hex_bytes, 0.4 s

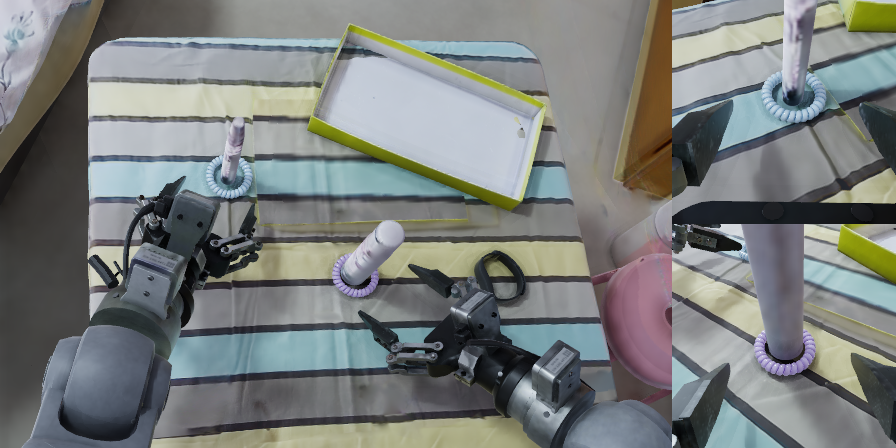R 221 812 233, -60 50 63, 72 -1 69, 82. L 23 812 337, 28 50 82, 95 0 -33, 82. Camera 850, 18 92 35, 98 -19 0

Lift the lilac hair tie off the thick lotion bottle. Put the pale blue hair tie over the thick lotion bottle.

7FF7FE7FF8008008001677FE80A80F80080080016B
